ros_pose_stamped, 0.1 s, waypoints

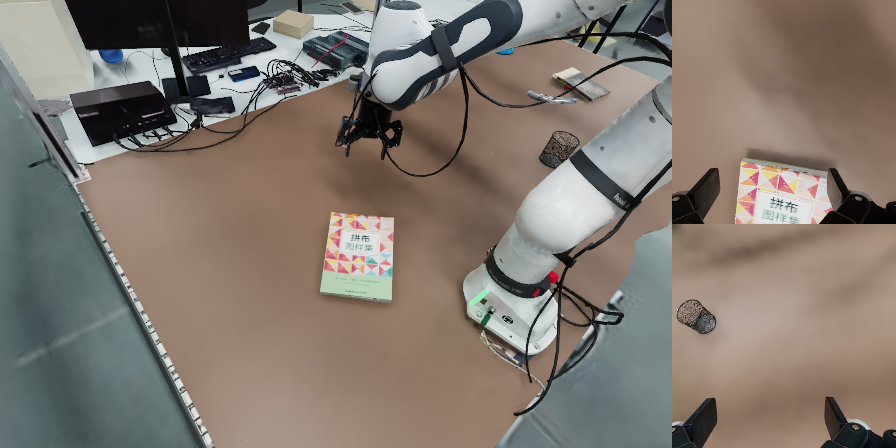R 479 -474 395, -6 50 -86, 97 -17 -17, 87. L 426 592 190, 4 4 -100, -59 -80 -5, 87. Camera -54 1148 773, 46 -46 -76, -64 -77 8
right_pose: {position: {x: 0.4786, y: -0.4738, z: 0.3951}, orientation: {x: -0.754, y: -0.604, z: -0.137, w: 0.221}}
right_gripper: {position: 0.0875}
left_pose: {position: {x: 0.4265, y: 0.5920, z: 0.1903}, orientation: {x: -0.950, y: 0.312, z: -0.013, w: 0.023}}
left_gripper: {position: 0.0873}

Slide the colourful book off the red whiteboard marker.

right_pose: {position: {x: 0.4507, y: -0.4435, z: 0.3712}, orientation: {x: -0.655, y: -0.697, z: -0.143, w: 0.255}}
left_pose: {position: {x: 0.3976, y: 0.6060, z: 0.1359}, orientation: {x: -0.930, y: 0.364, z: -0.017, w: 0.034}}
